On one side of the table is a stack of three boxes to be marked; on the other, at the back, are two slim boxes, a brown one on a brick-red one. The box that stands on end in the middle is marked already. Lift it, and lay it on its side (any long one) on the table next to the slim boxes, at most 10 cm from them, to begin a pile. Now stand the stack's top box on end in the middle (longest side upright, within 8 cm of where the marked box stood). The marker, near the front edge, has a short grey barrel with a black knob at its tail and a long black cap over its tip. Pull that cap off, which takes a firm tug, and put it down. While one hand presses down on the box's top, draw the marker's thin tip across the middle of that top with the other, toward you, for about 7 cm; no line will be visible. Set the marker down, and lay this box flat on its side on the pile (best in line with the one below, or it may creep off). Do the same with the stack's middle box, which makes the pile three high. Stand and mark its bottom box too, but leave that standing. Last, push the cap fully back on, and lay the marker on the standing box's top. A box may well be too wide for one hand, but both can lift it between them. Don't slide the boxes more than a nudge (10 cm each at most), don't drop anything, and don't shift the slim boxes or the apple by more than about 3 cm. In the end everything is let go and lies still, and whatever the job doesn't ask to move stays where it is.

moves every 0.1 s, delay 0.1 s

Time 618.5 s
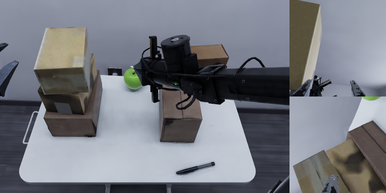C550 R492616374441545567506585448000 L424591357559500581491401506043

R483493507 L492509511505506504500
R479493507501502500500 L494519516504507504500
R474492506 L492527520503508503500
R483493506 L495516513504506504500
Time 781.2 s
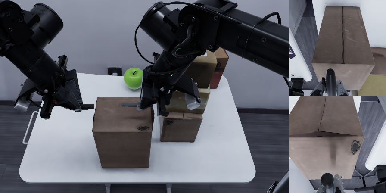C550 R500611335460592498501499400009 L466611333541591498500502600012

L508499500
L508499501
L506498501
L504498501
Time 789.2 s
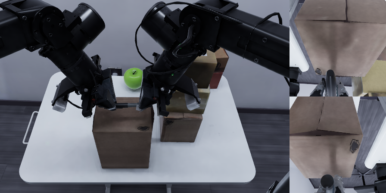C550 R500610334459591498501498400008 L485611335545589498499502600012

R512505505503502493492 L488506503503498507490
R512505504503502493492 L488506503502498507490
R512506504502502493492 L488506503502498507490
R512506503502502494492 L488506502501498507490
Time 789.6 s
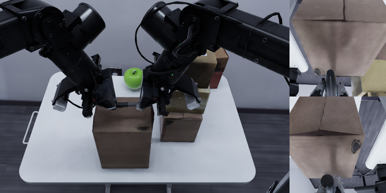C550 R500610335459591498501499400008 L485611335545589499499501600012

R512506503502502494492 L488506502501498507490
R512506503502502493492 L488506502501498507490
R512505503502502493492 L488506502501498507490
R512505503502502493492 L488506502501498507490
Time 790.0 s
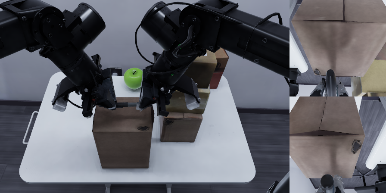C550 R500610335459591499501499400008 L485611335545589499499501600012

R513506503502502494492 L488506502501498507490
R513506503501502494492 L488506502501498507490
R512506503501502493492 L489506502501498507490
R512505502501502493492 L489505502501498506490
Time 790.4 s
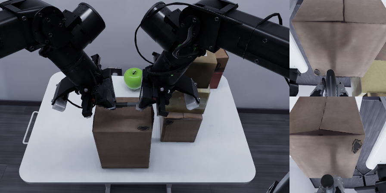C550 R500610335459591499501499400008 L485611335545589500499501600012

R512505502501502493492 L489506502501498506490
R513506503501502493492 L489506502501498506490
R513506503502502494492 L489506502501498506490
R512506503502502494492 L489506502501498506490
R512506502501502493492 L489506502501498506490
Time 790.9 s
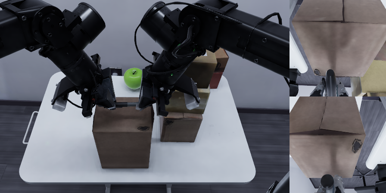C550 R500610335459591499501500400008 L485611335544590500499501600012

R513505502501502493492 L490505502501498506490
R513505502501502493492 L491505502501498505490
R513505502501502494492 L492505502501499505490
R513505502501502494492 L492505502501499505490
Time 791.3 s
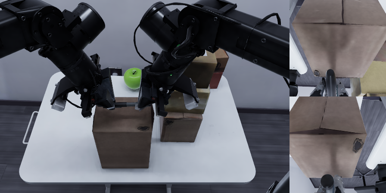C550 R499611335459591499502500400008 L484611335544590500498500600012

R507502500500501497492 L499502499500500501490
R501499497499499500492 L505499497498501497490
R502500498 L505499497498501498524
R503500498 L504499497498501498524
R504501500 L505499497498501497518
R506503502501501497492 L510496495498503495500
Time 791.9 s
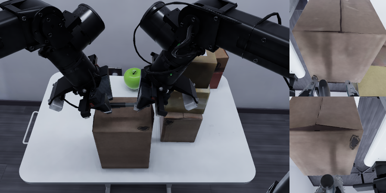C550 R499610334457590497502498400009 L482613336540592501496500600034

R506503502501501497492 L511495495498503494500
R506503502501501497492 L511494495499503494500
R506503502502501497492 L511494495499503494500
R507503503502501497492 L509491496499503494500
R506503503502501497492 L508487496499503494500
R506504503502501497492 L504479495499503494500
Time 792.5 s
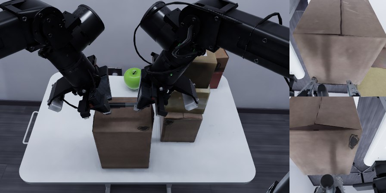C550 R499610334457590497502497400009 L482612336540592501496501600034

R506504503501501497492 L501474495499504494500
R506503503502503496492 L492475498504504493500
R506503503503505495492 L486479499508505493500
R502504501504509495492 L479483502511505493500
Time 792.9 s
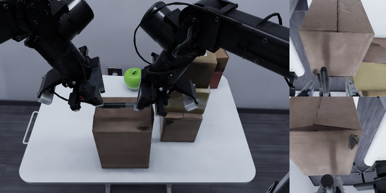C550 R499610334458591498500498400009 L475605337541591507495495600034

R499505500504513496492 L475487504512505493500
R500505501503512497492 L484489504510505493500
R501507504502514498492 L487489505511506493500
R502509505502515498492 L487491505511506493500
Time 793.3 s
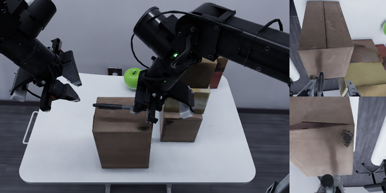C550 R496611332458591505485498401009 L462603338541589519495481598034

R502509504502515498492 L487490505511506493500
R503506505502511498492 L498490503508506493500
R505505507503510498492 L501491502507506493500
R507506508503509498492 L501491502506506493500
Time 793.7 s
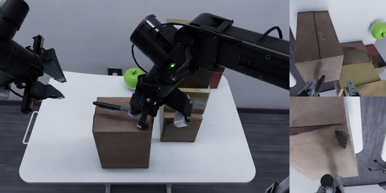C550 R495613332458590509474497404009 L456602339541588526496474596034

R507506507502509498492 L501491503506506493500
R506505507502508498492 L504491502506506493500
R506505507502507498492 L505492502505505493500
R506505506503506498492 L507491502505505493500
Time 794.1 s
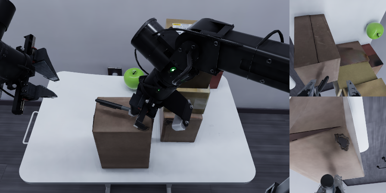C550 R496614333458590512466497406009 L452602340541586529496469595034

R507504506503506498492 L507491502505506494500
R507504507503506497492 L506491502506506494500
R506504507502505497492 L506492502505505493500
R506504506502504497492 L510492502504505493500
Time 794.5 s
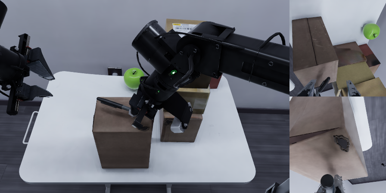C550 R496614333458590514461497408009 L449602340541585532496467594034

R506504505502503497492 L512491502503506493500
R506504505503502497492 L513491501503506494500
R506504505503502497492 L513492501503505494500
R506503505503501497492 L512492501503505494500
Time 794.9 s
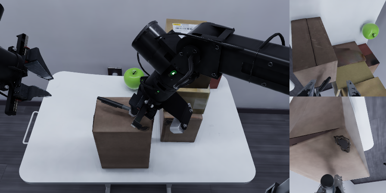C550 R496615333458590514460496408009 L449602340542585532496466594034

R506502505503501497492 L512491502503504494500
R506502505503501497492 L512492501503504494500
R507503505503502497492 L512492502503504494500
R506502505503502497492 L511492502503505494500
R505502504502501497492 L511492502502505494500
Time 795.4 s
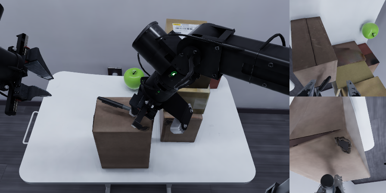C550 R497615333459590515460497408009 L449602340542585532497466594034

R504502504 L512492501502505494500
R504502503 L513492501502505494500
R504502503 L512491500503505494500
R504502503 L512491501503504494500
R504502503 L512491501502504494500
R505503503 L512492501502504494500
R505503503501501497492 L511492501502505494500
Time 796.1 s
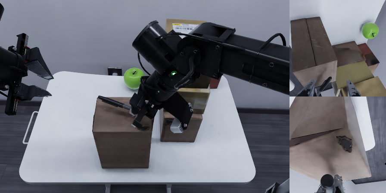C550 R497615334459590516460498409009 L449602341542585532497466594034

R503502502 L511492501503505494500
R503502502 L512492500502505494500
R503502502 L513492500502505494500
R502502502 L512492500502505494500
R502502502 L512492501502504494500
R503502502 L512492501502504494500
R503501501 L512492501503504494500
R503501502 L512492501503504494500
R502504502 L511492501503504494500
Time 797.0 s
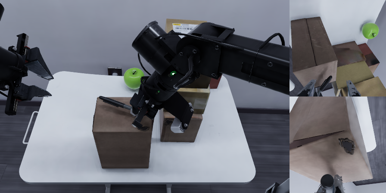C550 R497615334460590516459498409009 L449602340542585532497466594034

R501507502501500500492 L511492501502505494500
R501507502 L511492501502505494500
R501506503 L512492501502505494500
R500506503 L512492501503505494500
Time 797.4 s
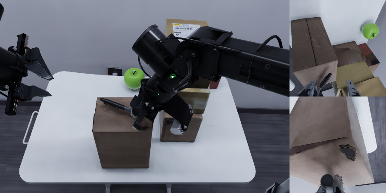C550 R497617334460590516459498409009 L449602340542585532497466594034

R501505502 L513492501503505494500
R501506501 L512492501503505494500
R501508501 L512492501502504494500
R501506501 L512492501502504494500
